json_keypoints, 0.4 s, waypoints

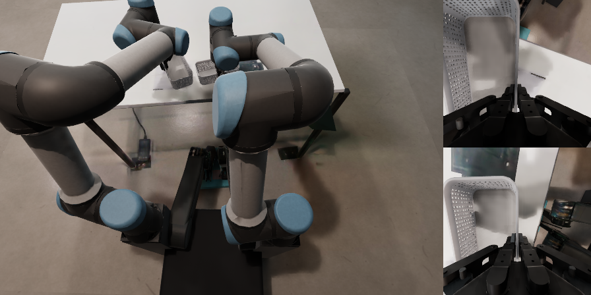R 582 -19 92, 8 3 -100, -95 -30 -8, 4. L 599 213 129, 3 -4 -100, -43 90 -5, 5. Camera -164 -50 888, 46 2 -89, 2 -100 -1
{"right": {"points": [573.3, -21.8, 211.3, 594.0, -14.9, 92.7, 570.8, -22.4, 90.7]}, "left": {"points": [595.8, 217.8, 248.7, 594.0, 223.7, 128.2, 604.5, 201.6, 129.5]}}

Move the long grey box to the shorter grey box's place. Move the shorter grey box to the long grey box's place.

{"right": {"points": [553.8, 4.4, 165.8, 573.0, 6.5, 46.9, 552.9, 4.2, 45.3]}, "left": {"points": [616.6, 251.4, 249.4, 616.1, 255.7, 129.0, 618.2, 235.8, 130.0]}}
